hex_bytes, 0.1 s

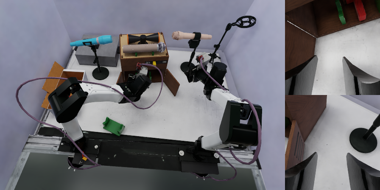R 283 670 590, -42 24 87, 88 -10 46, 46. L -38 736 533, -3 47 88, 96 27 -11, 38. Camera 849, 2 85 53, 100 -2 0

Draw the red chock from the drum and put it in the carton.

8008008008008008007787B488085780185C7B78DC
